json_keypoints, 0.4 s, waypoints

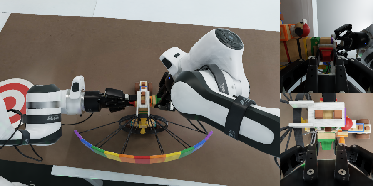R 344 -14 188, -2 39 -92, 100 9 2, 31. L 341 71 185, 12 -99 0, -1 0 100, 31. Camera -7 8 859, 49 6 -87, 10 -99 -1
{"right": {"points": [346.1, -60.5, 298.3, 318.4, -16.4, 187.2, 369.1, -12.0, 188.0]}, "left": {"points": [326.3, 189.8, 184.6, 340.6, 70.7, 210.1, 340.8, 70.6, 159.3]}}

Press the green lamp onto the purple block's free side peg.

{"right": {"points": [348.0, -56.6, 297.2, 336.0, -11.5, 186.2, 356.2, -9.9, 186.5]}, "left": {"points": [326.3, 190.0, 185.0, 340.3, 70.8, 195.2, 340.4, 70.9, 174.6]}}
